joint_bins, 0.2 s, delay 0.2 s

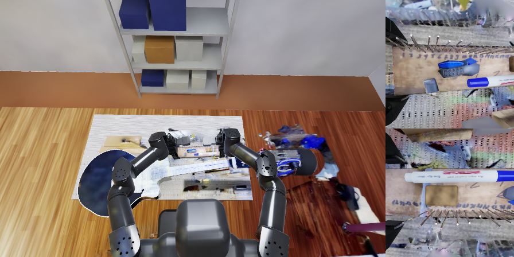R joints -75 -22 105 -61 -18 31 58, 556 -168 23, 0 4 -100, 100 6 0, 84. L joints -64 26 -87 -65 19 34 -55, 541 106 16, 1 -31 -95, -100 -6 1, 74. Camera 59 35 1257, 47 -2 -88, 0 -100 2

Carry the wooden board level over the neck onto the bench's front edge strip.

130 129 128 130 128 127 127 189 128 128 128 128 128 128 128 78
